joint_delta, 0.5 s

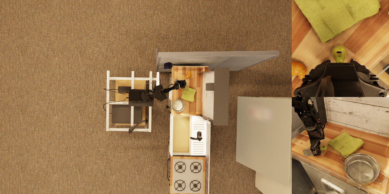R joints 22 12 38 2 41 70, 250 91 15, -1 0 -100, -76 -65 1, 36. Camera 20 47 2026, -2 -3 -100, 100 2 -2

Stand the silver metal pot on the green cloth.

R361431442486655448494
